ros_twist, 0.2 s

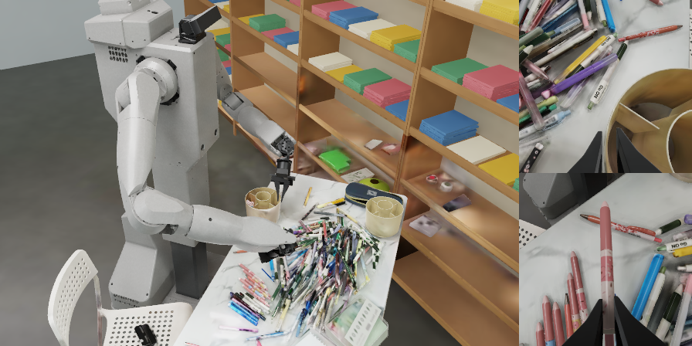R 448 -265 95, -52 40 -75, 62 78 -2, 9. L 412 34 110, 12 -70 -70, -97 -22 5, 11. Camera 895 -1512 1341, -28 77 -56, 94 35 0

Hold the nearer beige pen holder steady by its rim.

right_twist: {linear: {x: -0.034, y: 0.088, z: 0.184}, angular: {x: -0.44, y: -0.65, z: 0.70}}
right_gripper: {position: 0.000}
left_twist: {linear: {x: 0.000, y: 0.000, z: 0.000}, angular: {x: 0.00, y: 0.00, z: 0.00}}
left_gripper: {position: 0.011}
